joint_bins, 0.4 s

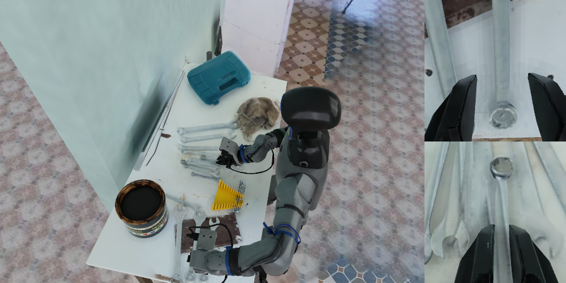R joints -8 -19 37 -33 53 39 -64, 259 -83 10, 80 -3 -60, -2 -100 1, 10. L joints -51 99 -73 11 -24 -11 -63, 209 301 28, 1 -25 -97, -100 -6 1, 37. Camera 121 562 980, 15 -59 -79, -97 -24 0

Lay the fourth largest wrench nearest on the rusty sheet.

128 127 127 117 128 133 122 0 122 123 134 147 131 115 128 119
